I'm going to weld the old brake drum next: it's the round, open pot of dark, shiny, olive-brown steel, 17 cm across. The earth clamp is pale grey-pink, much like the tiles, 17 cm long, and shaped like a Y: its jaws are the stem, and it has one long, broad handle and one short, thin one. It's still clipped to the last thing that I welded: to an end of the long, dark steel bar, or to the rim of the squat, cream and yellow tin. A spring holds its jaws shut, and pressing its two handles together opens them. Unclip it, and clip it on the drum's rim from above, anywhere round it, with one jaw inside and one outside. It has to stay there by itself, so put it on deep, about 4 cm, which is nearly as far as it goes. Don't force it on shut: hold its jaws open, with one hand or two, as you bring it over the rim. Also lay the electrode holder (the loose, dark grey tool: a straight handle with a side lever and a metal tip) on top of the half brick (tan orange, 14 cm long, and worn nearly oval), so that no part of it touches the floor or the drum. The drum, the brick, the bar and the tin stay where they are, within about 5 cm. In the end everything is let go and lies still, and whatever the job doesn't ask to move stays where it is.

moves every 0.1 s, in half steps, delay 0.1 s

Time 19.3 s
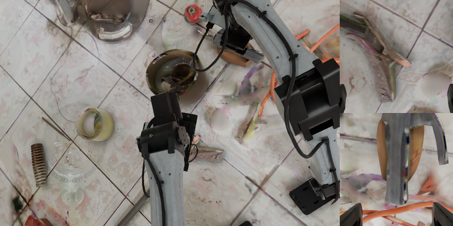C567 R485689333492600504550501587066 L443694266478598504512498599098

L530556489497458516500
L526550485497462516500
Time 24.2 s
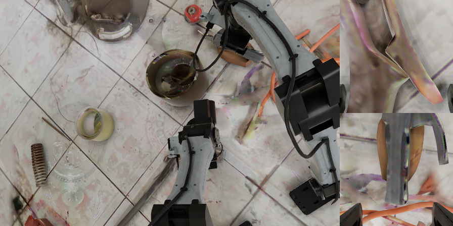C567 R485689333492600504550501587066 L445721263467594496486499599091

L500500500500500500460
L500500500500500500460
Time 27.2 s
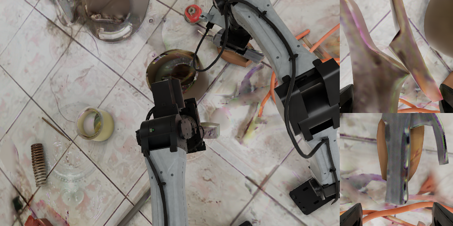C567 R485689333492600504550501587066 L450679276494597523485476596081

L499496507
hold
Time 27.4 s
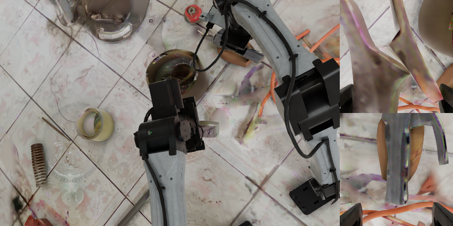C567 R485689333492600504550501587066 L450679276494597524485476596081

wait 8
L502488504505502494490
L501474508510502488490
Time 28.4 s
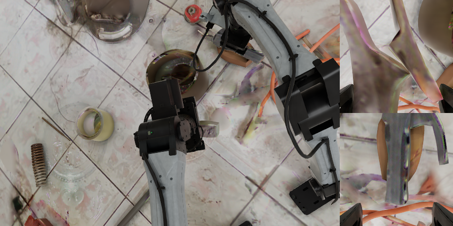C567 R485689333492600504550501587066 L451679277495597524485476596081

L502450517521504478490
L501428524530504473490
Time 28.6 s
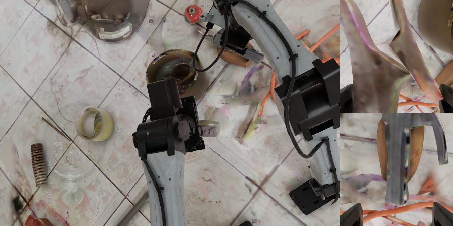C567 R485689333492600504550501587066 L450677278499596526484474595081

L504416527535506467490
L511410527539508465490
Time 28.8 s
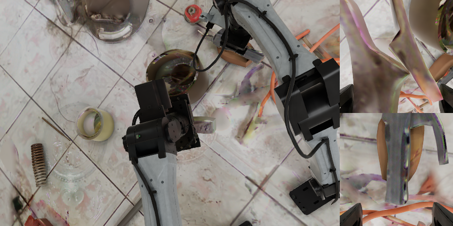C567 R485689333492600504550501587066 L449670280508593535481467592081

L514412527541510464490
L518416528542512462490
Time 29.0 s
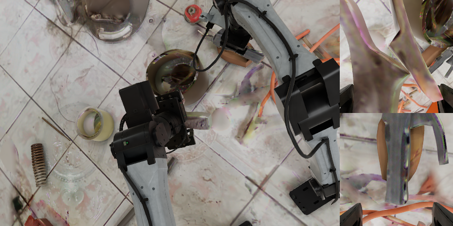C567 R485689333492600504550501587066 L449666281513590541479462590081

L519420531543512460490
L519420537548512461490
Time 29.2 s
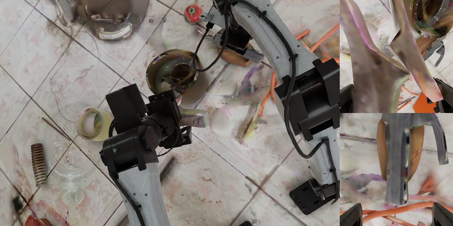C567 R485689333492600504550501587066 L449663282522586546476459588081

L518422541550512461490
L517424542555514462490
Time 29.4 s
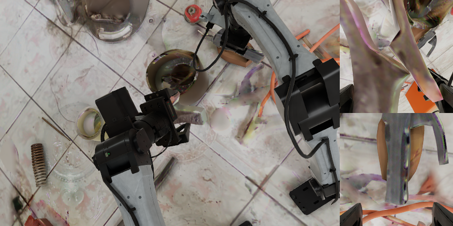C567 R485689333492600504550501587066 L449659284529580553472454584081

L518432541553514461490
L518442538552514460490
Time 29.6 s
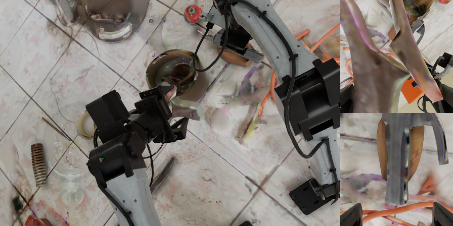C567 R485689333492600504550501587066 L448656287536571561470448580081

L519448539552512460490
L516446540554512459490
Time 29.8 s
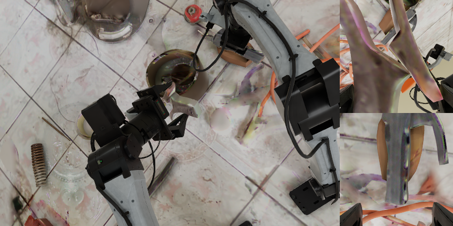C567 R485689333492600504550501587066 L449656289543563565465445576081

L516446540557512459490
L514444540560512459490
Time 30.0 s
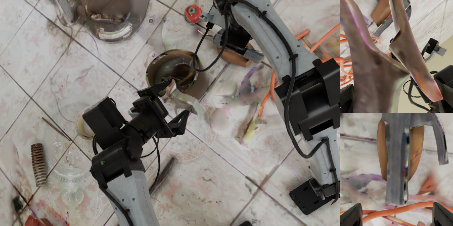C567 R485689333492600504550501587066 L449657291548553570460442571081

L513456531551512470490
L512460523543512479490
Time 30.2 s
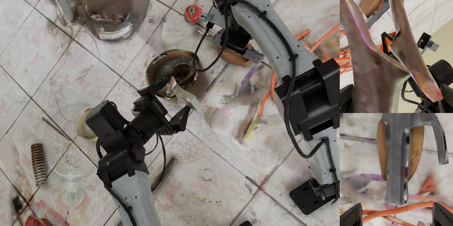C567 R485689333492600504550501587066 L449658294552541575453441566081

L511462515536512488490
L511466509532512493490
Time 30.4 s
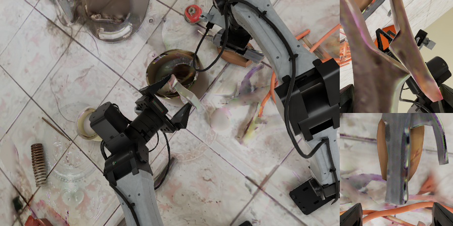C567 R485689333492600504550501587066 L449658295554536576452439563081

L510472503526510493490
L509476502524510494490
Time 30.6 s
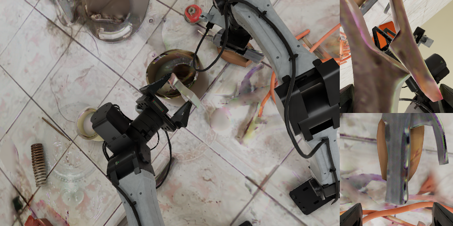C567 R485689333492600504550501587066 L449659296554534577452438562081

L507480501522510495490
L507480501522510495490
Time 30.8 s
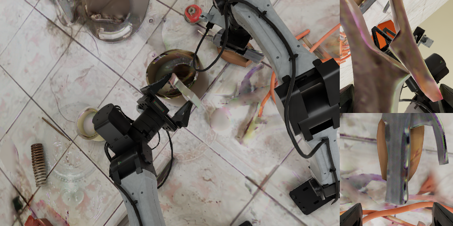C567 R485689333492600504550501587066 L449660296555532577451437561081

L508480499521510497490
L508478499518510497490
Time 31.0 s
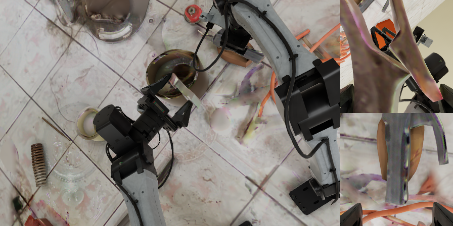C567 R485689333492600504550501587066 L449660296555531577451437560081

L508474499517510496490
L508472499515510497490
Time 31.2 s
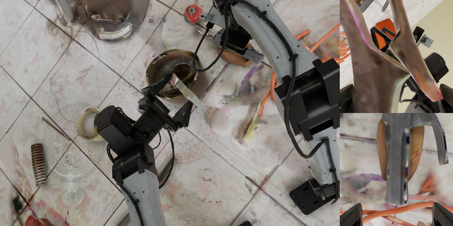C567 R485689333492600504550501587066 L449660296555531578451436560081

L510476498515508497490
L508476496515508497490
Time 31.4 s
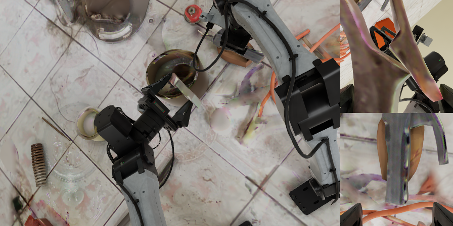C567 R485689333492600504550501587066 L450660296556529578451436559081

L508478496513508497490
L505478497511506499490
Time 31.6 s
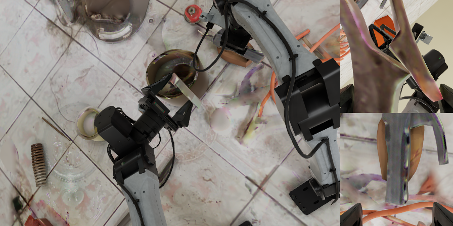C567 R485689333492600504550501587066 L450659296557527577451436559081

L504482498509504502490
L503488500
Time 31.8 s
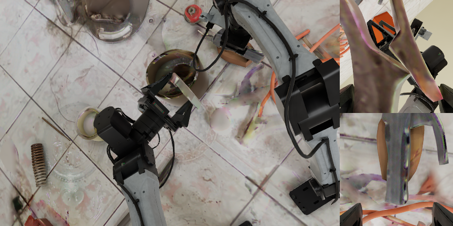C567 R485689333492600504550501587066 L450658296559525577452434558081

L501494498
hold
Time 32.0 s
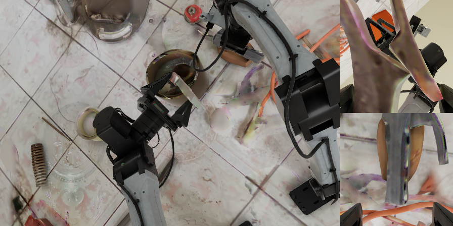C567 R485689333492600504550501587066 L450657296559524577452433557081

hold
hold
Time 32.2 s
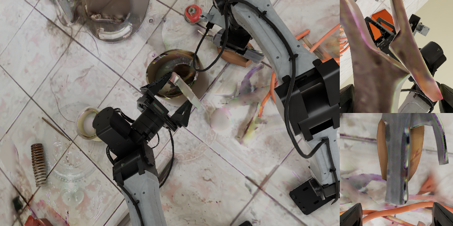C567 R485689333492600504550501587066 L451657296559524577452433557081

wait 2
L500516500
L499528502
L499546502
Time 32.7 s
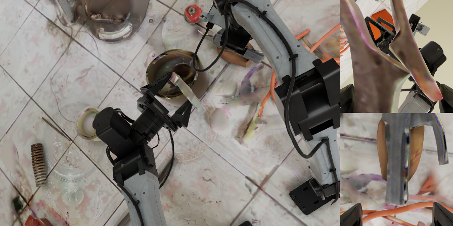C567 R485689333492600504550501587066 L451658296559524577452434557081

L497556503
L498544506
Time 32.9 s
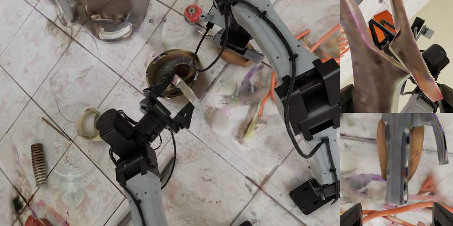C567 R485689333492600504550501587066 L451663295559525577452434558081

L495544509
L493544512
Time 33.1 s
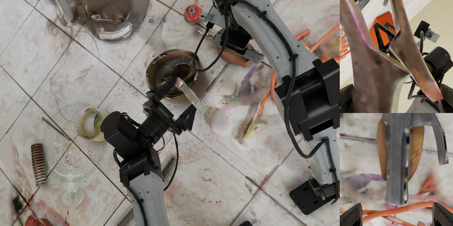C567 R485689333492600504550501587066 L451664294559524577452433557081

L493552512
L494546511
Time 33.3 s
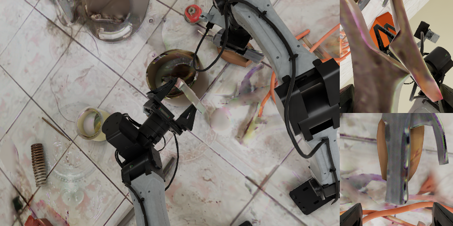C567 R485689333492600504550501587066 L451666295559524577453432557081

L494542511
L495536509
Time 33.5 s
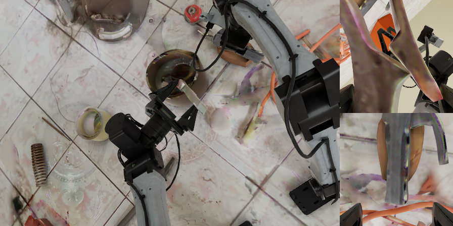C567 R485689333492600504550501587066 L451668295559524577453433557081

L495538509
L495542509
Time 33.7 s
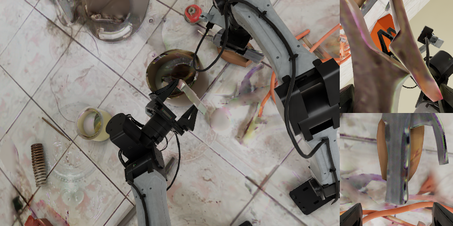C567 R485689333492600504550501587066 L451669295559524578453432556081

L495542509
L495542509
